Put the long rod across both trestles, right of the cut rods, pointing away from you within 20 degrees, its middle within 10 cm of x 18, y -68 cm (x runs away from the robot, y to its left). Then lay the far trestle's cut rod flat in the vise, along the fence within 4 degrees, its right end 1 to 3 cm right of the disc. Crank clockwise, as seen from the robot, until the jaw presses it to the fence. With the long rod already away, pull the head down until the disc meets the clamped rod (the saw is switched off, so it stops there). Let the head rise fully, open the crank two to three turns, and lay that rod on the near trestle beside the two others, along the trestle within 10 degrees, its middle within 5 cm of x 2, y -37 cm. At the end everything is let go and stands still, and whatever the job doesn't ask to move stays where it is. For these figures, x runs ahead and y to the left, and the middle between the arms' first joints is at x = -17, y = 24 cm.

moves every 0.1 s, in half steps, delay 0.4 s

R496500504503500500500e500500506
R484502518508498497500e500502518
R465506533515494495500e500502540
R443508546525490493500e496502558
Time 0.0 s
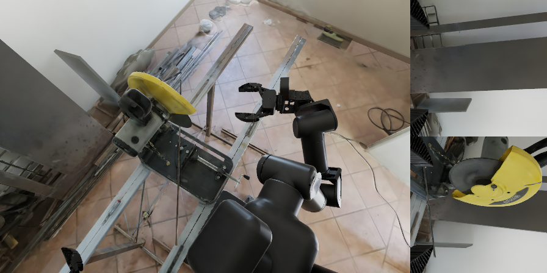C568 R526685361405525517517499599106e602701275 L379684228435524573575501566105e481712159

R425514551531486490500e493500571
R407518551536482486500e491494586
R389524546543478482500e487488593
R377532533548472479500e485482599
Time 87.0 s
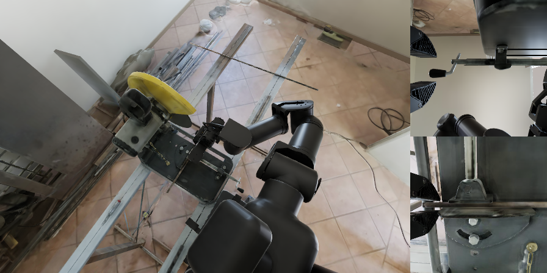C568 R492740337475596515418471549014e588678336 L534729275553509584504400508035e475702143

R500482500 L486502495
R499478501500498503492 L494502500
R499476504
R499480504503500503492
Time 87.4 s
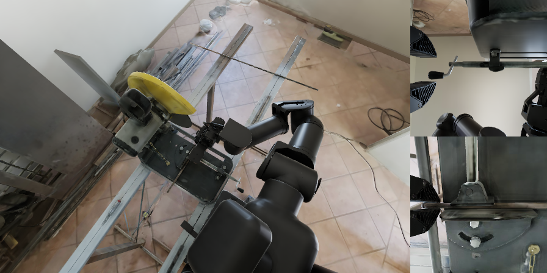C568 R493740337477596514418473550008e588678336 L528730272553509584504400508035e472700141

R500484503
R501484501
R500484503500500503492
R499486504
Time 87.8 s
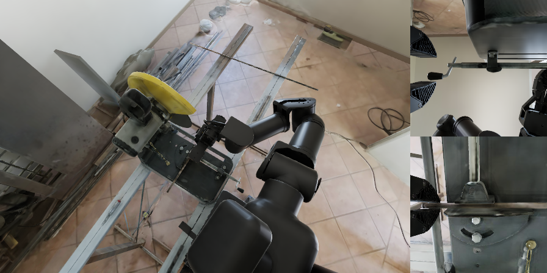C568 R493736337476596514418472550008e589676337 L527730272553509584505400508035e471699141

R500488503
R500488503
R499490501501500501492
R499490501
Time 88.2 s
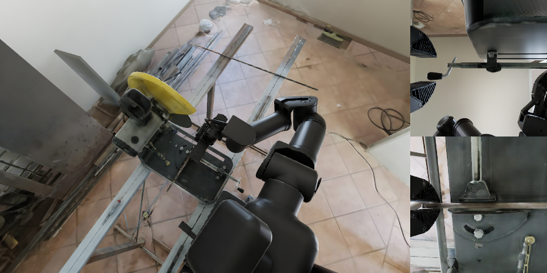C568 R494733338475596515418471550008e589674338 L527730272553509584505400508035e471699141

R500492500
R499490501500500503492
R500490503
R500490503
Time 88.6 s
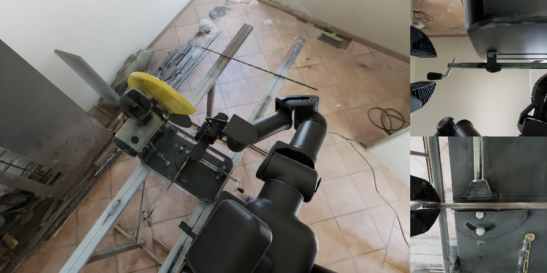C568 R494732338474595515418470549008e590673338 L527730272553509584505400508035e471699141

R499490501501500501492
R499490501
R499490501e504504496
R499490501503500503492e505504494
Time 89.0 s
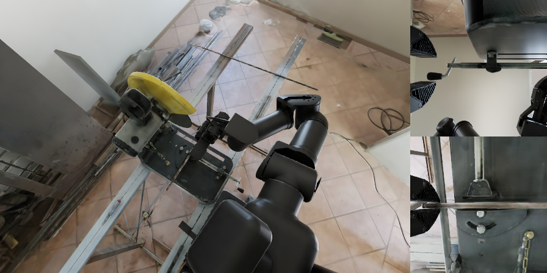C568 R494730338473595515419469550008e591672338 L527730272553509584505400508035e471699141

R499492501
R500494500
R499496501
hold
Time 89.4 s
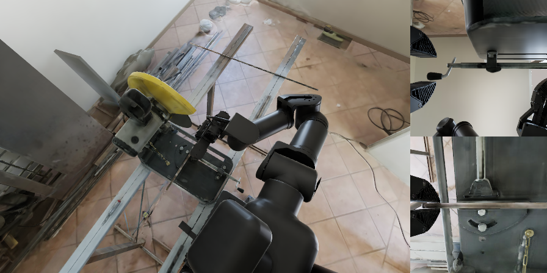C568 R494728338473595516419468549008e591672338 L527730272553509584505400508035e471699141

hold
hold
R498498506e504500498
R496500520e508504494
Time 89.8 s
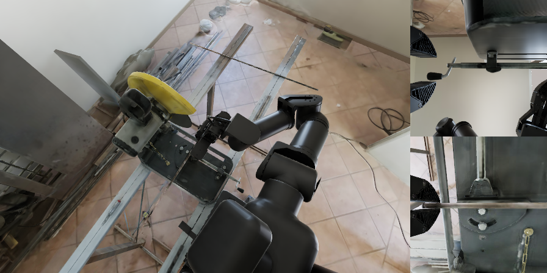C568 R494728338472595517419468549008e591672338 L527730272553509584505400508035e471699141

R493506542500500503492e516508485
R495510563502502504492e524510479
R505508582503504505492e530510473
R517508592502506507492e536510468
R532504603501508508492e540506464
R545500606501510508492e542502462
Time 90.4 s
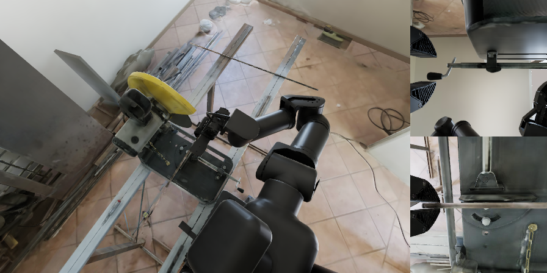C568 R493728342471594516419467548008e592673337 L527730272553509584505400508035e471699141

R559494606501512508492e542498462
R565488595501512511492e540494464
R563484583502510510492e536492468
R556486563502508507492e527492476
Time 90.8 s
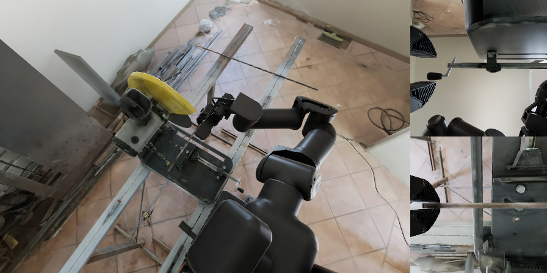C568 R496729361465592518422461549008e600675330 L527730272553509584505400508035e471699141

R536490540502506504492e516494485
R518496519e505498494
R504500504
hold
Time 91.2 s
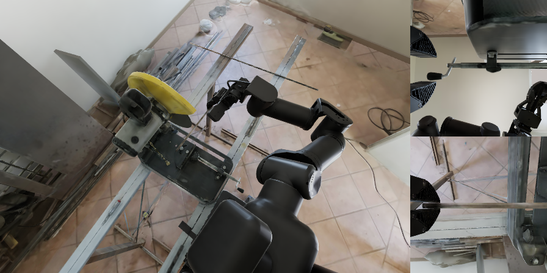C568 R507726378460589520428455553008e607674324 L527730272553509584505400508035e471699141

hold
hold
R503504505e500500500
R511508518501500499492e499498501
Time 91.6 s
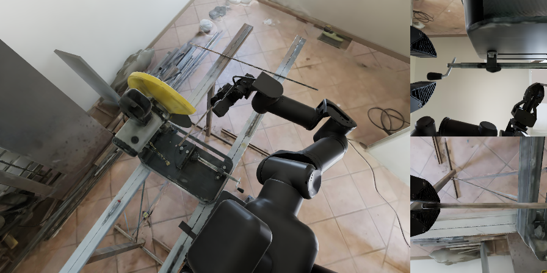C568 R510725382459589522429454554008e609673322 L527730272553509584505400508035e471699141

R523514534502500494492e499496504
R536520550504500493492e496494507
R546524562504500493492e496494510
R560528571504498490492e495492512
R571532576505498488492e494490513
R581534577503500487492e492490515
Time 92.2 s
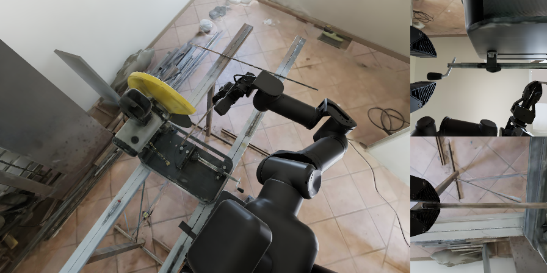C568 R513727386461589522428455553008e609673323 L527730272553509584505400508035e471699141

R592536571501500487492e492488515
R599532566499498489492e492488515
R607532557498498487492e492488515
R611530547496500489492e492486515
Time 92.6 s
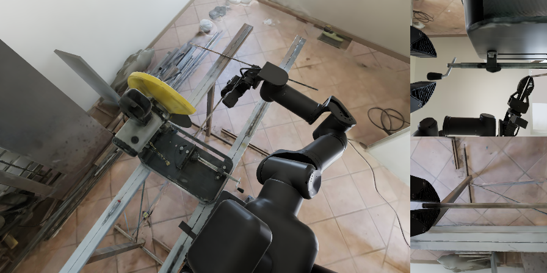C568 R526734399467591524423460550008e608671325 L527730272553509584505400508035e471699141

R611526534495500490492e492486515
R609522522492500491492e492488515
R603520511491500492492e492488515
R591514503491500495492e494488513
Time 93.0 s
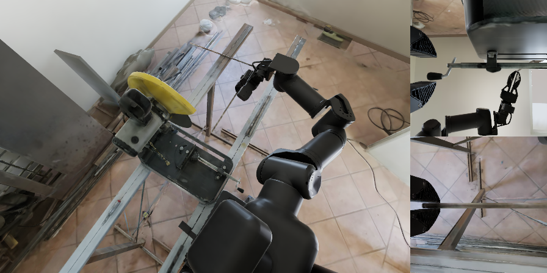C568 R543740410474594522419466548008e607669327 L527730272553509584505400508035e471699141

R582510495493500496492e494490510
R569506492493502499492e496492507
R553504491494502500492e496492507
R536502492496500499492e496494507
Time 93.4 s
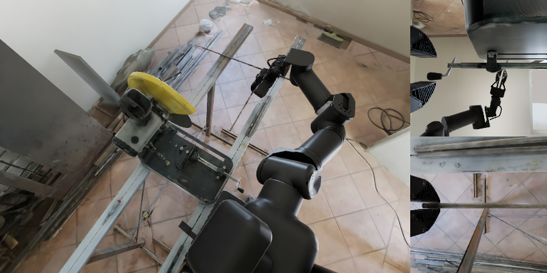C568 R567746414481597516416475548008e605666330 L527730272553509584505400508035e471699141

R522500496e496496504
R508498499e499498501
hold
hold
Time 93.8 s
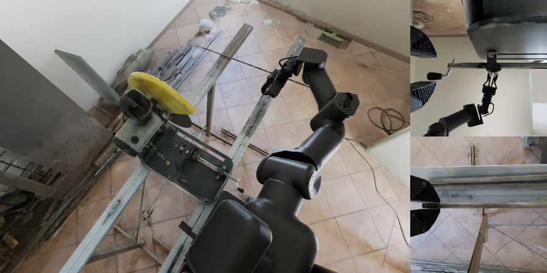C568 R580748412482598511416478550008e604665332 L527730272553509584505400508035e471699141

hold
hold
R499512501
R499524501
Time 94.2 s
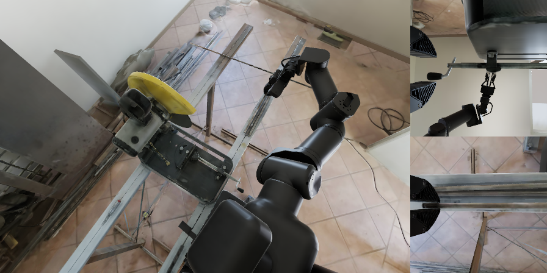C568 R582748411482598510416479550008e604664332 L527730272553509584505400508035e471699141

R501530499
R501530499
R501520499
R503512500
R501510501
R503510500
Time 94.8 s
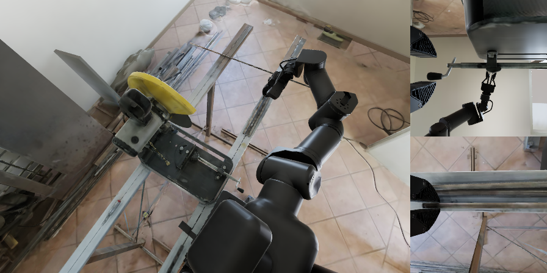C568 R581752411482598511416479549008e603665333 L527730272553509584505400508035e471699141

R501510499
R501506499500500500514
R503504500500500500507
R504502498499500499505
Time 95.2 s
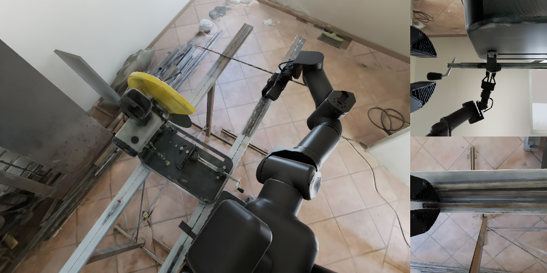C568 R581755412482598511416479550008e602665334 L527730272553509584505400508035e471699141

R505504497
R505504497
R505504497
R504492498500502500535
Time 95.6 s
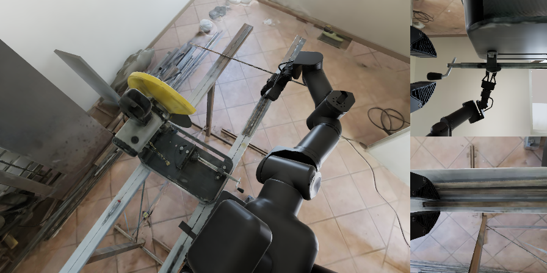C568 R581755412481598511416478549015e601665334 L527730272553509584505400508035e471699141

R504480498500502500535
R505474497499500499526
R500472500500500500510
R495468503
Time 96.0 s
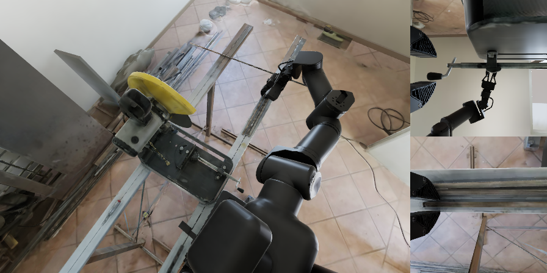C568 R581755412481598511416478550019e601665334 L527730272553509584505400508035e471699141

R495474503
R496474502
R496470502
R495468503
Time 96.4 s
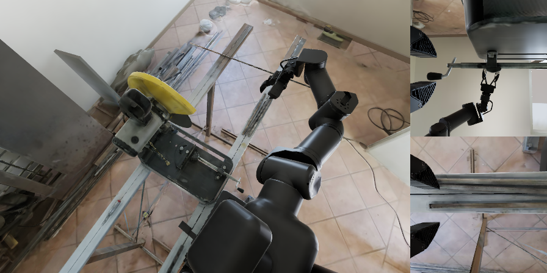C568 R582750411483598510416480550049e603664333 L527730272553509584505400508035e471699141

R496468504
R497468503
R496474502
R496486502
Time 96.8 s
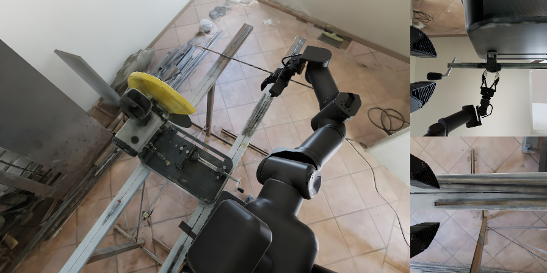C568 R582745411482598510416480550049e605664332 L527730272553509584505400508035e471699141

R496494502
R497498500
R496498502
R496498502
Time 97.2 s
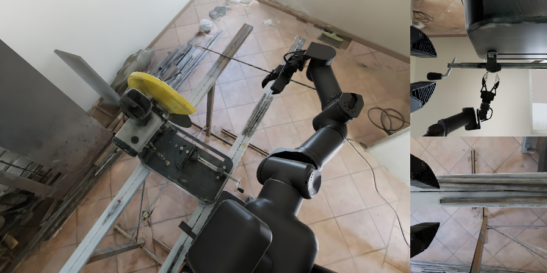C568 R582740411482598510416479550049e606663331 L527730272553509584505400508035e471699141

R496496502
R497498500
hold
hold
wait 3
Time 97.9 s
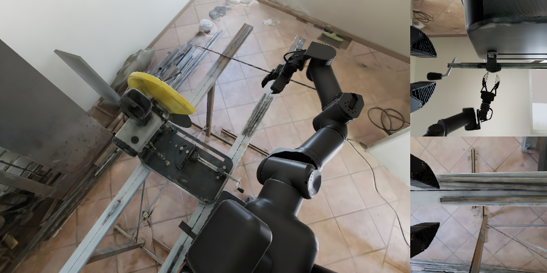C568 R582739411482598511416479550049e606663331 L527730272553509584505400508035e471699141

hold
hold
hold
hold
